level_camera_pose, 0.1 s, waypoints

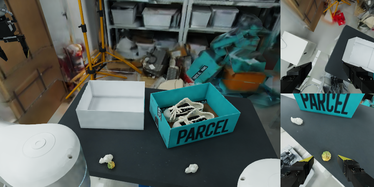R 497 769 344, -23 88 41, 88 0 48, 60. L -579 405 775, 3 100 1, 96 -3 28, 84. Camera 830, 0 63 78, 100 0 0
R624692336477588541588500548060 L355601444503600501596497528084

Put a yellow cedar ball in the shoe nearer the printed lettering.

R625692335477588541588500548060
